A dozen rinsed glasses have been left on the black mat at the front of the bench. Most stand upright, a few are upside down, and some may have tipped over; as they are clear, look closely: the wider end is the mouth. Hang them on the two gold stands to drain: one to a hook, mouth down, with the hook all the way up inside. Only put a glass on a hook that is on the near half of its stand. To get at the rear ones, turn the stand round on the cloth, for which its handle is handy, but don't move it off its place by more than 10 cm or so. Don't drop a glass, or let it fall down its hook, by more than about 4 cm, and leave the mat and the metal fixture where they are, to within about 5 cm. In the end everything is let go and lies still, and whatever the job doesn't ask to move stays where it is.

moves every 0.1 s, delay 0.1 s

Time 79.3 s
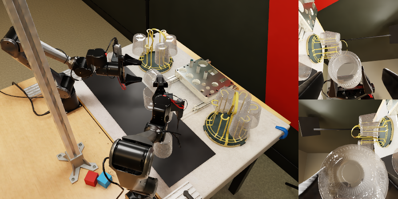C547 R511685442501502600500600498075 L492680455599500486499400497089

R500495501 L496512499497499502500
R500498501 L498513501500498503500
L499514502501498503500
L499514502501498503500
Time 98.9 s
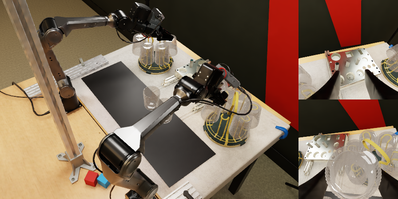C547 R566671417552566555565512425070 L526672509584552516522494403036

R520488476483488496490 L480524557537516540500
R510489486491491498490 L475524554534519542500
R502490495498495499490 L467524549530522543500
R499490500502497499490 L461524545527525544500
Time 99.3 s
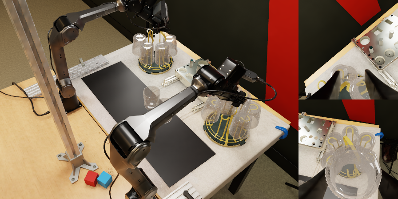C547 R571670410548574547572497431070 L522672527565571528495541409036

R499490502504498499490 L460524536520524541500
R499490502504499499490 L460523529515523537500
R499489502504499499490 L468522518508517529500
R499489502504499499490 L475520511504512522500
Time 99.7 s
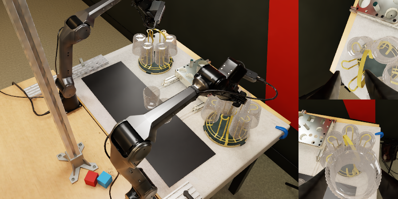C547 R571670411547574547573497431070 L511674539545583533457552427036

R499490502504499499490 L483519505500506514500
R499493501 L489518501498502510500
R500494500 L492518500497500507500
R500495500 L493517500497500506500
